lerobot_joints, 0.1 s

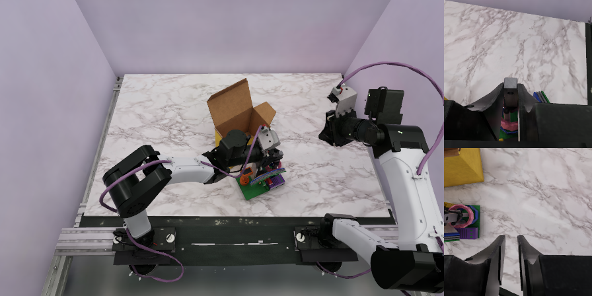R joints -5 61 66 -52 -22 -21, 271 -274 247, 65 31 -69, 43 -90 0, 18. L joints -56 103 52 42 21 3, 242 -145 170, 24 -96 -12, -97 -24 0, 16. Camera -107 49 848, 48 -1 -88, -1 -100 0
{"right_j1.pos": -4.8, "right_j2.pos": 60.5, "right_j3.pos": 65.7, "right_j4.pos": -52.2, "right_j5.pos": -21.8, "right_j6.pos": -21.5, "right_grip.pos": 20, "left_j1.pos": -55.8, "left_j2.pos": 102.6, "left_j3.pos": 52.4, "left_j4.pos": 42.4, "left_j5.pos": 20.8, "left_j6.pos": 3.3, "left_grip.pos": 18}

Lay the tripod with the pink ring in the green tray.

{"right_j1.pos": -4.8, "right_j2.pos": 60.5, "right_j3.pos": 65.7, "right_j4.pos": -52.2, "right_j5.pos": -21.8, "right_j6.pos": -21.5, "right_grip.pos": 19, "left_j1.pos": -55.4, "left_j2.pos": 102.6, "left_j3.pos": 52.3, "left_j4.pos": 42.3, "left_j5.pos": 20.6, "left_j6.pos": 3.2, "left_grip.pos": 0}
